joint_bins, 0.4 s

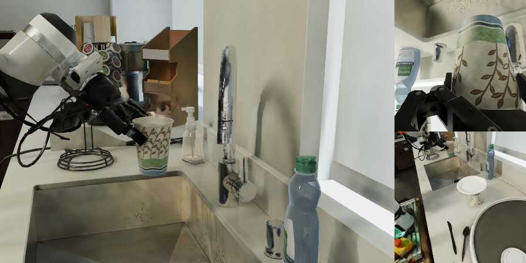R joints 40 15 14 -110 -63 111 117, 514 381 181, 66 -42 -62, 52 86 -3, 78. Camera 337 -516 416, 29 93 -24, 95 -30 0

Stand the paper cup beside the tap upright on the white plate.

124 106 127 108 139 123 129 226
